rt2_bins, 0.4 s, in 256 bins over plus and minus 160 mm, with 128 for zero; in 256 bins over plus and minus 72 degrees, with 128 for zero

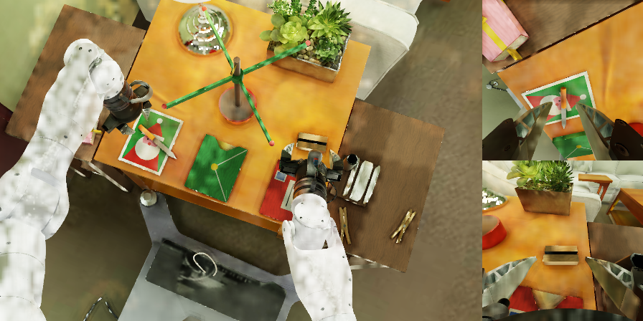R 581 -102 44, 74 17 -65, 23 -97 0, 99. L 477 331 58, -6 -17 -98, 95 -32 0, 43. Camera 224 -60 1336, 20 9 -98, 39 -92 0

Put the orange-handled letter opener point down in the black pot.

0 137 130 118 128 128 128 25 128 127 115 128 128 128 157
